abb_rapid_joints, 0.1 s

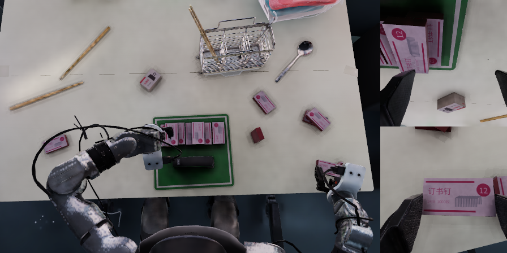R joints 32 -53 -47 -15 60 58 12, 186 -396 67, 67 -16 -72, -25 -97 -2, 68. L joints -85 56 -86 -7 26 -21 -66, 299 104 62, 28 3 -96, -8 100 0, 81. Camera 149 7 863, 21 -1 -98, -1 -100 1
T_ROB_R: MoveAbsJ [32.4,-53.3,-47.0,-14.5,60.4,58.5,11.7], vmax, fine, tool0;
T_ROB_R: g_MoveTo 67.6;
T_ROB_L: MoveAbsJ [-84.9,56.0,-86.4,-6.6,26.3,-21.2,-66.4], vmax, fine, tool0;
T_ROB_L: g_MoveTo 80.9;

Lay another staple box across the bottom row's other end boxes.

T_ROB_R: MoveAbsJ [33.8,-56.9,-44.4,-19.0,58.0,54.3,19.5], vmax, fine, tool0;
T_ROB_R: g_MoveTo 55.9;
T_ROB_L: MoveAbsJ [-84.0,64.5,-86.5,-7.6,27.0,-26.5,-62.5], vmax, fine, tool0;
T_ROB_L: g_MoveTo 82.0;
